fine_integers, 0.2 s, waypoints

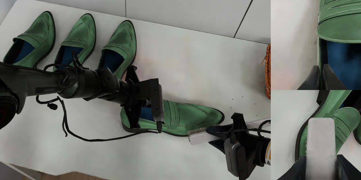R 278 -142 99, 27 79 -54, 47 38 80, 31. L 349 44 76, 34 -44 -83, -93 -27 -24, 4. Camera 11 -3 763, 47 11 -88, 23 -97 0
27829,-14213,9872,8895,26082,15020,3060,34935,4375,7623,22452,-18097,8482,360

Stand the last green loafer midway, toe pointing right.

31921,-16346,11027,14615,23332,15882,0,35059,4381,8023,22324,-18091,8314,0
